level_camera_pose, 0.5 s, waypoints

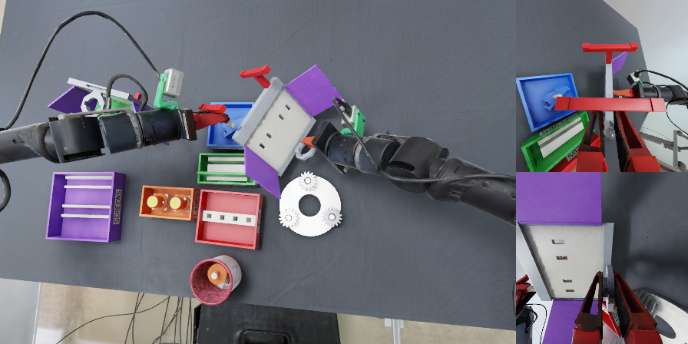R -8 608 138, -66 68 32, 53 73 -44, 11. L -173 500 174, 74 59 31, 67 -67 -32, 13. Camera 676, -19 97 13, 98 19 0
R498652285434568532553573456011 L457625294574559531567433468013

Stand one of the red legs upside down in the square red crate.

R498652285434568533553573457000 L452622279580555523552456427000
